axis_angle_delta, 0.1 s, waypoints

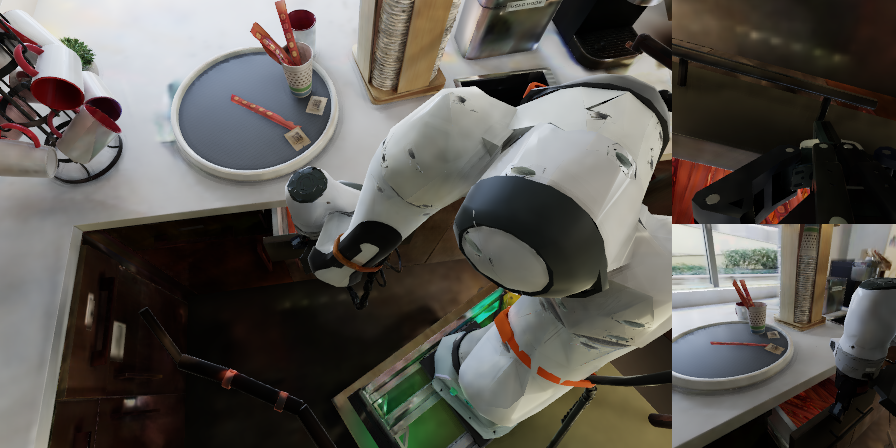R 423 131 -58, 5 -3 -100, 20 98 -2, 0. Camera 115 271 817, 35 -22 -91, -55 -84 -1

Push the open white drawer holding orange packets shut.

position: 5.6 -2.7 0.1; rotation: 0.18 -0.77 -0.62 4.1
